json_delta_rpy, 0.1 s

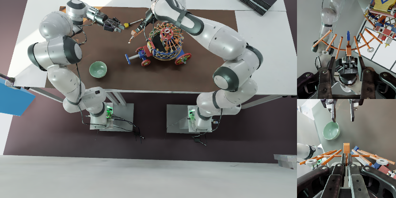R 432 98 332, -11 66 -75, 82 -36 -44, 6. L 457 207 308, -41 -91 -11, 85 -33 -40, 41. Camera -219 11 1142, 25 1 -97, 3 -100 0

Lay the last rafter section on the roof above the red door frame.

{"right": {"position": {"x": 0.9, "y": 2.9, "z": -0.1}, "rotation": {"roll": 0.2, "pitch": -0.3, "yaw": 0.1}, "grip": 0.00}}
